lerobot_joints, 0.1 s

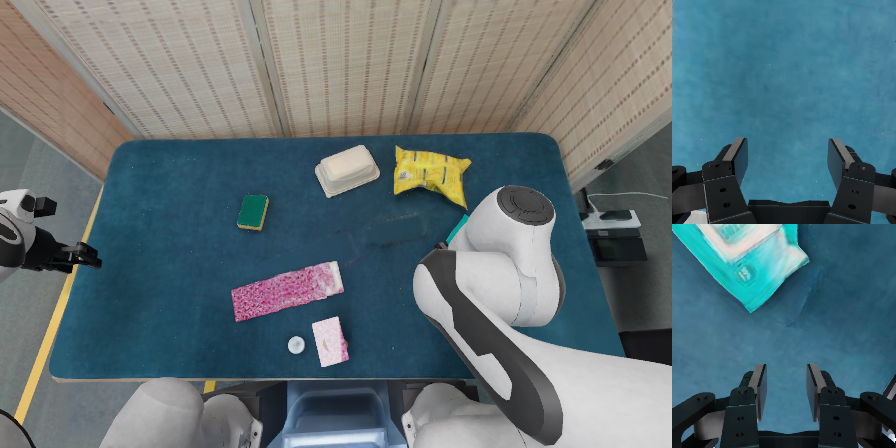R joints -1 -32 -4 -172 0 134 20, 273 -264 160, -10 5 -99, -93 -36 7, 28. L joints 66 -13 -29 -146 -9 134 -7, 346 512 208, -1 0 -100, 10 -100 0, 54. Camera 139 -45 864, 38 1 -93, -5 -100 -3
{"right_j1.pos": -0.6, "right_j2.pos": -32.4, "right_j3.pos": -4.5, "right_j4.pos": -172.2, "right_j5.pos": -0.2, "right_j6.pos": 134.3, "right_j7.pos": 19.8, "right_grip.pos": 33, "left_j1.pos": 66.0, "left_j2.pos": -13.3, "left_j3.pos": -29.2, "left_j4.pos": -146.4, "left_j5.pos": -9.0, "left_j6.pos": 134.1, "left_j7.pos": -6.8, "left_grip.pos": 64}

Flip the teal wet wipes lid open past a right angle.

{"right_j1.pos": -7.6, "right_j2.pos": -24.9, "right_j3.pos": -5.9, "right_j4.pos": -170.6, "right_j5.pos": -1.6, "right_j6.pos": 141.5, "right_j7.pos": 26.9, "right_grip.pos": 24, "left_j1.pos": 66.0, "left_j2.pos": -13.3, "left_j3.pos": -29.2, "left_j4.pos": -146.4, "left_j5.pos": -9.0, "left_j6.pos": 134.1, "left_j7.pos": -6.8, "left_grip.pos": 64}
